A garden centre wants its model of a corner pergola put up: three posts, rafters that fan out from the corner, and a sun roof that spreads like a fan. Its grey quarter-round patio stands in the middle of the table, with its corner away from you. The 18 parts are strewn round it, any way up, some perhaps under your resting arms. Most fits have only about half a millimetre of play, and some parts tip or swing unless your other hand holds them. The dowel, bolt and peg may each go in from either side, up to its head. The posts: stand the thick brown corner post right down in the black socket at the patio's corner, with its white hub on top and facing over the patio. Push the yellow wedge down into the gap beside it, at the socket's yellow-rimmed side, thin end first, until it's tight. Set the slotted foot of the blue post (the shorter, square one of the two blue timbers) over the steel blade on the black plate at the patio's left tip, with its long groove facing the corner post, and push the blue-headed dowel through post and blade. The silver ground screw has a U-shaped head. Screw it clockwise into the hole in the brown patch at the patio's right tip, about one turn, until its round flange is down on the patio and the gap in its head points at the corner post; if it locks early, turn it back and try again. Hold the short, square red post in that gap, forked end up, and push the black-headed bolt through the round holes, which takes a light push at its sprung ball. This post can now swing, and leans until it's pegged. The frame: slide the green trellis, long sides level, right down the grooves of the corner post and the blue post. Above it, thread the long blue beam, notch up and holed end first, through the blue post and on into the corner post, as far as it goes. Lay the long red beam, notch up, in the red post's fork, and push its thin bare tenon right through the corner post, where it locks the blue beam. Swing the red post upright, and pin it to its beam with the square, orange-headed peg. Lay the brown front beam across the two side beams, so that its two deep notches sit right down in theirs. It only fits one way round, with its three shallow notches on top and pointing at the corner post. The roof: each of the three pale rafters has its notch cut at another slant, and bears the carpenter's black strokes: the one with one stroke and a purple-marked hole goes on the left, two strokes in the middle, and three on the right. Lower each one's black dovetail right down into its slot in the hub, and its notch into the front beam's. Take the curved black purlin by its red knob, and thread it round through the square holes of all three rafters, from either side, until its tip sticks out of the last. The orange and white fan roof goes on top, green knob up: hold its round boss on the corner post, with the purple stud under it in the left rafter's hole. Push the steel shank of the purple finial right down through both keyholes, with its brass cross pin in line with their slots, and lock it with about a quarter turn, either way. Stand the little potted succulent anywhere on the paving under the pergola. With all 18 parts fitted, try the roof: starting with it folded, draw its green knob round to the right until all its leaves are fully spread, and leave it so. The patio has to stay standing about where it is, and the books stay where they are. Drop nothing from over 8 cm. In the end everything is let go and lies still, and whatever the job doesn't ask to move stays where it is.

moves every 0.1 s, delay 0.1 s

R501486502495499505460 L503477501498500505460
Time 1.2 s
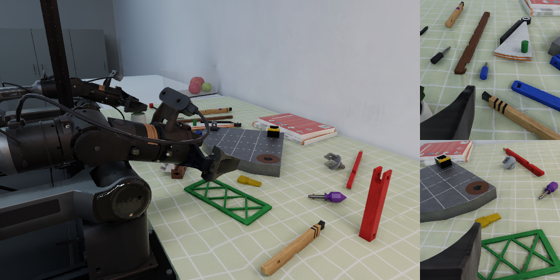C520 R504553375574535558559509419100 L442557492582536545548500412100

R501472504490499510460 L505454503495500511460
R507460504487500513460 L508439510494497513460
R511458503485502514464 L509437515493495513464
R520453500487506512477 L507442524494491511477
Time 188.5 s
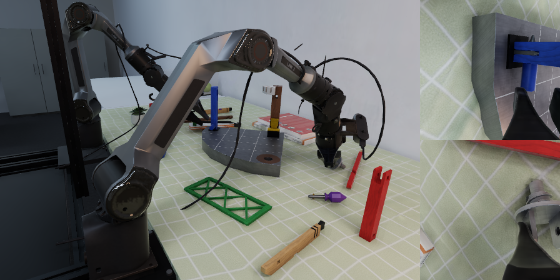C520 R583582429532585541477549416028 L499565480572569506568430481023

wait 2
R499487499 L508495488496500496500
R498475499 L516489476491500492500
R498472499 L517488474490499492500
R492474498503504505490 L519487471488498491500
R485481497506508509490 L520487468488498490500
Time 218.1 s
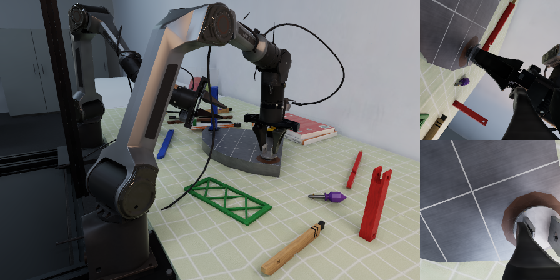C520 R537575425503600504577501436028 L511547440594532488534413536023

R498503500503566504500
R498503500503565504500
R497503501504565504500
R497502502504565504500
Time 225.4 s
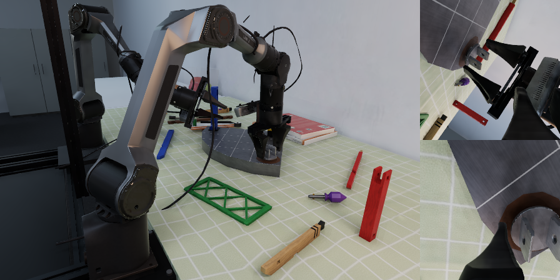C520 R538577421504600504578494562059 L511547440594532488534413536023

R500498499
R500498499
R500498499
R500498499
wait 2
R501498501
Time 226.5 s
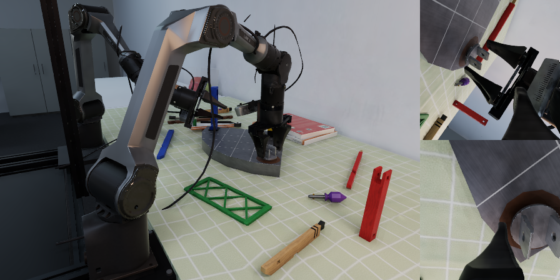C520 R538577421504600504578495562059 L511547440594532488534413536023

R500499500500503501500
hold
hold
hold
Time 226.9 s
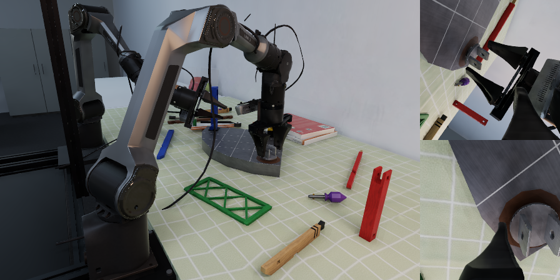C520 R538576421503600504579495561059 L511547440594532488534413536023

hold
hold
hold
R500501500499500500495
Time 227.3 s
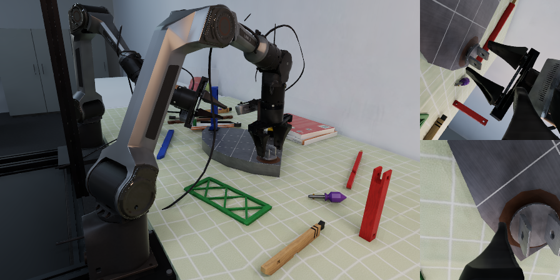C520 R538576421503600504580495560059 L511547440594532488534413536023

R500501500499500500495
R499502500500500500493
R499502499500500500493
R499502499500500500493
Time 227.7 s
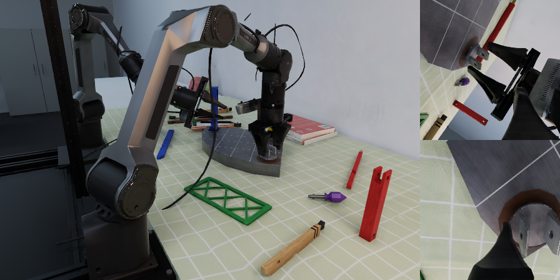C520 R538576421503600504580495560052 L511547440594532488534413536023

R500502499500500500493
R499502499500499500493
R499502499499500500493
R499502499499500500493
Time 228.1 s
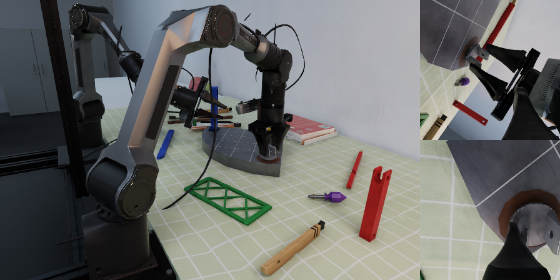C520 R538576421503600504580495560041 L511547440594532488534413536023

R499502500500500500493
R499502500500499500493
R499502499500499500493
R500502499499499500493
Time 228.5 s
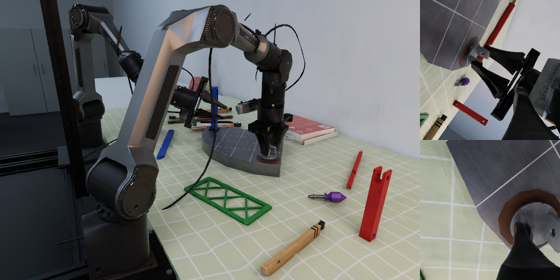C520 R538576421503600504580495559033 L511547440594532488534413536023

R500502500500499500493
R500502500500499500493
R500502500500499499495
R500502500500499499507
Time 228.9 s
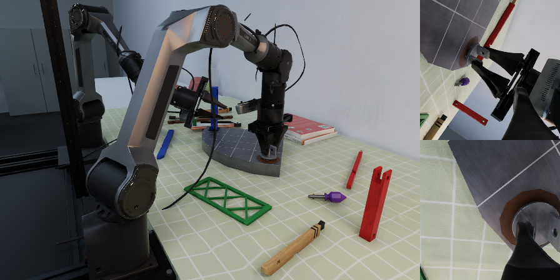C520 R538576421503600503580496559029 L511547440594532488534413536023

R500502500
R500502500
R500502500
R499502500
R500502499
R500502499
R499502499
R500502499
R500502500
R499502500
R500502499
R500502499
R499502500
R499502500501520501500
R500503499502541502500
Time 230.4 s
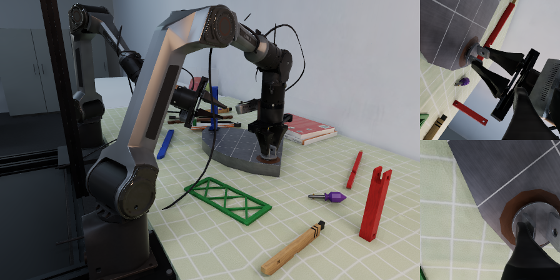C520 R538576421503600503581496558029 L511547440594532488534413536023

R500503499502558503500
R499503500503563503500
R499503500503564503500
R499503500503564503500
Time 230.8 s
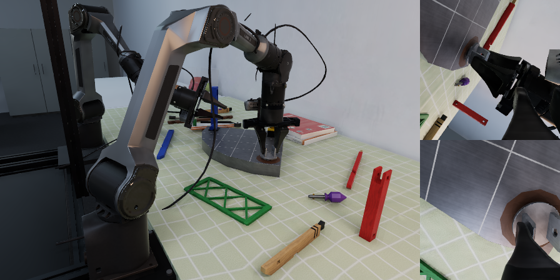C520 R537576422502600503600498501029 L511547440594532488534413536023

R499503500503564503500
R499503500503563503500
R499503501503563503500
R499503501503563502500
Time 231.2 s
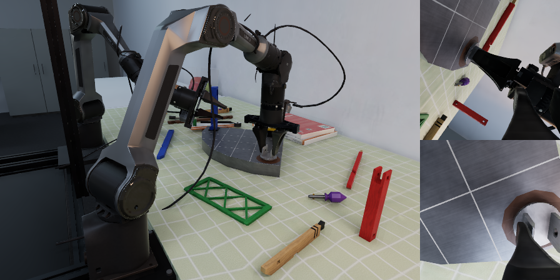C520 R537576424501600503575501434028 L511547440594532488534413536023

R499503501503564502500
R499503501503563502500
R499503501503563502500
R499503502503563503500
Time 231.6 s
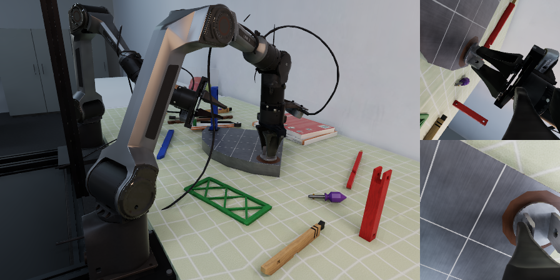C520 R538576426502600503511503401028 L511547440594532488534413536023

R499503502503564503500
R499503502503564503500
R499502502502543502500
R499502502501522500500
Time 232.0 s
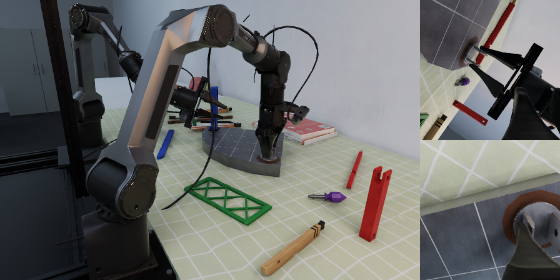C520 R540577426502600504444504417028 L511547440594532488534413536023

R500502502500506499500
R500502502
R499502502
R500502502
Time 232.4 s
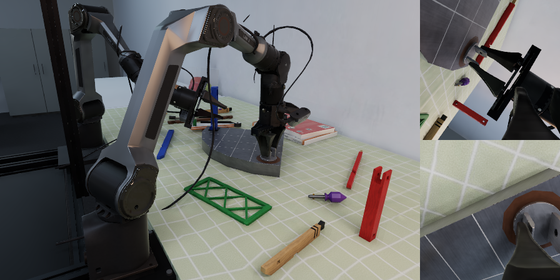C520 R540577426502600504434504425029 L511547440594532488534413536023

R500502502
R500502502
R499502502
R499502502
R500502502
R500502502
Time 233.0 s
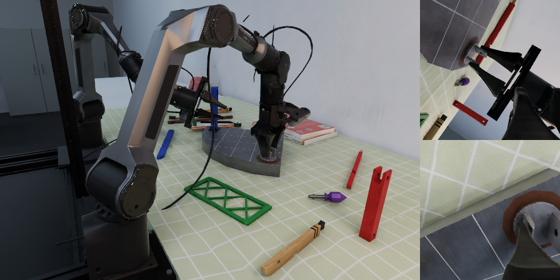C520 R540577426502600503434504425029 L511547440594532488534413536023

R500502501
R500502501500499500532
R500502501500499500532
R500502501500499500519
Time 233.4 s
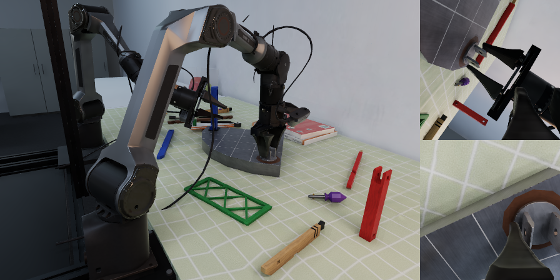C520 R540577426502600503434504425049 L511547440594532488534413536023

hold
hold
hold
hold
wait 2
